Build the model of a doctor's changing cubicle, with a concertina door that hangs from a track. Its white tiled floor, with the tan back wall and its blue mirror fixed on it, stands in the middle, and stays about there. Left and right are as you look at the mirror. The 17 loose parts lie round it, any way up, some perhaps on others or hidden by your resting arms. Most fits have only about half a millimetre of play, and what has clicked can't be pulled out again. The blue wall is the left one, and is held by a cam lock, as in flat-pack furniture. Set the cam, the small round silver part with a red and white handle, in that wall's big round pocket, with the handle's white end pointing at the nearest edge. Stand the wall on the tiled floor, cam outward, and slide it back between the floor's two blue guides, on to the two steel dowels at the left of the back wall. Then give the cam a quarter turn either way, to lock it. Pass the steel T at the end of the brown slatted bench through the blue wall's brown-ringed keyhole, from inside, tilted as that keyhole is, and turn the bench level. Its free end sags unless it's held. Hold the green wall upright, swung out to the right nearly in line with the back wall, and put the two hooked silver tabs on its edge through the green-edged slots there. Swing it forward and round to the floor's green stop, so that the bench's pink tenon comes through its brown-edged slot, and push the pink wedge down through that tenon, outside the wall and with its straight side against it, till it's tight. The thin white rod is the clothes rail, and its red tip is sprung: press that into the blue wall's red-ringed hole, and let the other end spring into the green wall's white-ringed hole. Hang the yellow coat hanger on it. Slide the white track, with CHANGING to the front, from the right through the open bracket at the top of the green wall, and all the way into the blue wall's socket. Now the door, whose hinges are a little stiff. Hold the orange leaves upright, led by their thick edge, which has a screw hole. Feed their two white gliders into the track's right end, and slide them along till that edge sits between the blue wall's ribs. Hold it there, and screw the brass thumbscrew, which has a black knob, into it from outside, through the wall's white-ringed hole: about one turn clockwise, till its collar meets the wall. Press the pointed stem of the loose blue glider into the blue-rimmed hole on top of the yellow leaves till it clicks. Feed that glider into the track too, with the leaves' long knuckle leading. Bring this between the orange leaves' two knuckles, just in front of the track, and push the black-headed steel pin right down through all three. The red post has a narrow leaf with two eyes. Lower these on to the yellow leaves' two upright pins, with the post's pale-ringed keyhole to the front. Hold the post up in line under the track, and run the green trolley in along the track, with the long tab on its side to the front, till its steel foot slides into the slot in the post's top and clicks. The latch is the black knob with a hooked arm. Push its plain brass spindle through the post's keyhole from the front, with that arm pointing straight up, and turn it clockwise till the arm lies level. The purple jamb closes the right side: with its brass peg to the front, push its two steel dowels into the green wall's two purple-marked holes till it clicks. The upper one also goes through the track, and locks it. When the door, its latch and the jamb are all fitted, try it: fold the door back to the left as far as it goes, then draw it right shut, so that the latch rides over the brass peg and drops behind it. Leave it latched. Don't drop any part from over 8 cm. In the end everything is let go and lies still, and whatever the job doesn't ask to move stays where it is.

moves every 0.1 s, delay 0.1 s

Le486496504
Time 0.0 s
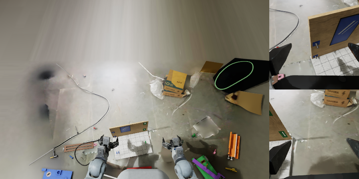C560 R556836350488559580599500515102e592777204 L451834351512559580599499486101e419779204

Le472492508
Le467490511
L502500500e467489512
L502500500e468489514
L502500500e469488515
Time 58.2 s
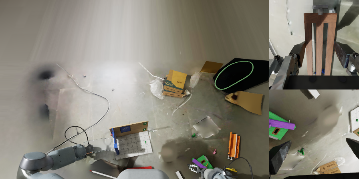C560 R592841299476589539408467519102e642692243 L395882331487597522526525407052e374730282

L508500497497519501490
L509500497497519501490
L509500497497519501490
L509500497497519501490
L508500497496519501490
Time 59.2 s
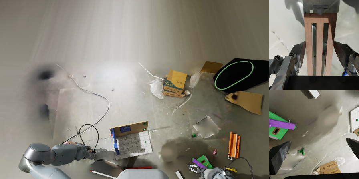C560 R592841299476589539408467519102e642692243 L403882328497598517458514410052e379725291

L506499499497519501490
L504499498497519501490
L505500498496519501490
L505500498496519502490
L505499499497519502490
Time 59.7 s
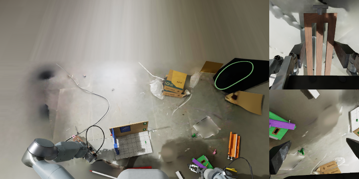C560 R592841299476589539408467519102e642692243 L407882327500599512429508430052e382723297

L505499498496518501490
L505499498496518501490
L504499500497519501490
L504499500496519501490
L504499499496519501490
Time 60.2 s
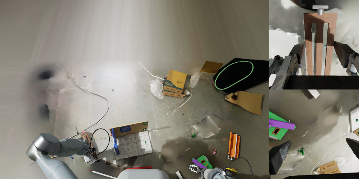C560 R592841299476589539408467519102e642692243 L410882326502600505409503458052e387721303

L505498501497519501490
L505499499496518501490
L503505500498510501490
L500511501500503501490
L498514499
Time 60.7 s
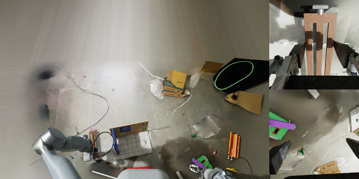C560 R592841299476589539408467519102e642692243 L412883326501600500402501480052e392721308

L499512500
L500509502
L500506501
L500506501
L500507501
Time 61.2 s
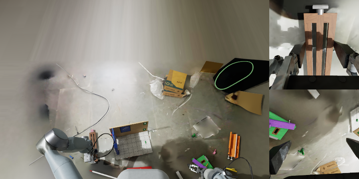C560 R592841299476589539408467519102e642692243 L412887325501600500402501481052e394725309

L500508501
L500508501
L500504501
hold
hold
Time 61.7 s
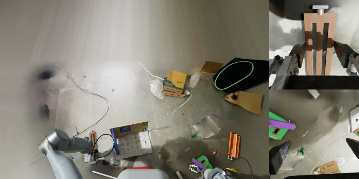C560 R592841299476589539408467519102e642692243 L412890325500600500402501481052e395727309

hold
L500501501500500500521
L500501501500500500521
L500500501500500500518
L500500500500500500506
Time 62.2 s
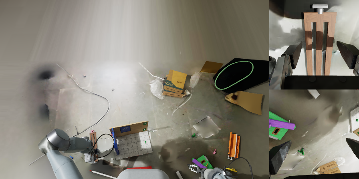C560 R592841299476589539408467519102e642692243 L412890326500600500402500481070e395726309

hold
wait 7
L500487500
L500475500
L500468500
L501468498
